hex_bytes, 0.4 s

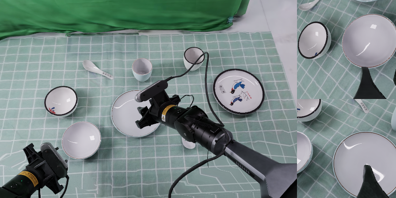R 10 734 328, -46 73 51, 79 7 61, 37. L -238 760 181, 24 74 63, 55 43 -71, 36. Camera 885, 2 90 43, 100 -2 0

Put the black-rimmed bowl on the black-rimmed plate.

9026E59BA8747EF7D0A3181E84983F72B754952A39
